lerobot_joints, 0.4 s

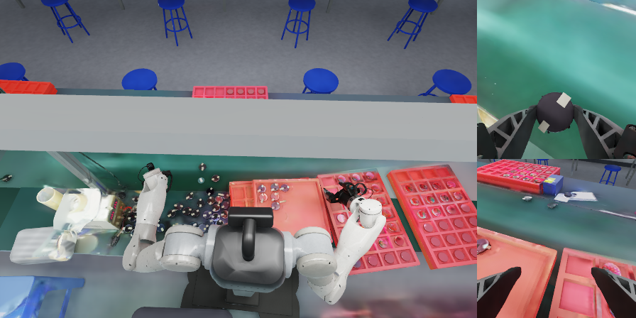R joints -105 -71 138 -114 -13 37 77, 354 -406 173, 75 29 -60, 38 -93 2, 82. L joints 93 -46 -95 -97 -82 47 50, 438 476 69, 51 29 -81, 50 -87 0, 40. Camera -160 24 1283, 51 2 -86, 3 -100 0
{"right_j1.pos": -104.8, "right_j2.pos": -71.2, "right_j3.pos": 138.0, "right_j4.pos": -114.3, "right_j5.pos": -13.5, "right_j6.pos": 37.5, "right_j7.pos": 77.0, "right_grip.pos": 100, "left_j1.pos": 92.6, "left_j2.pos": -45.7, "left_j3.pos": -94.5, "left_j4.pos": -96.6, "left_j5.pos": -82.5, "left_j6.pos": 47.3, "left_j7.pos": 50.3, "left_grip.pos": 49}

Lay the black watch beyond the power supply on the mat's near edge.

{"right_j1.pos": -104.8, "right_j2.pos": -71.2, "right_j3.pos": 138.0, "right_j4.pos": -114.3, "right_j5.pos": -13.5, "right_j6.pos": 37.5, "right_j7.pos": 77.0, "right_grip.pos": 100, "left_j1.pos": 135.6, "left_j2.pos": -41.4, "left_j3.pos": -116.0, "left_j4.pos": -120.0, "left_j5.pos": -76.8, "left_j6.pos": 40.6, "left_j7.pos": 32.0, "left_grip.pos": 28}
